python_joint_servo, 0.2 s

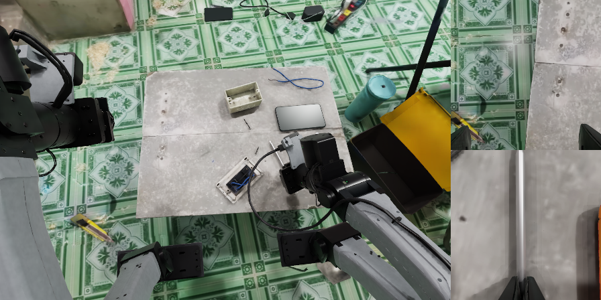R joints 13 59 22 -28 -3 -5, 207 -147 19, 39 15 -91, 32 -95 -1, 6. L joints 16 75 89 -79 6 12, 270 266 267, 43 2 -90, 5 -100 0, 69. Camera 79 64 668, 29 -7 -95, -10 -99 4
right.servo_j([0.226, 1.028, 0.377, -0.497, -0.054, -0.088])
right.gripper.move(0.006)
left.servo_j([0.283, 1.310, 1.556, -1.382, 0.098, 0.215])
left.gripper.move(0.069)

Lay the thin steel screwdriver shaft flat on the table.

right.servo_j([0.226, 1.033, 0.372, -0.494, -0.052, -0.087])
right.gripper.move(0.000)
left.servo_j([0.375, 1.262, 1.399, -1.313, 0.117, 0.234])
left.gripper.move(0.068)
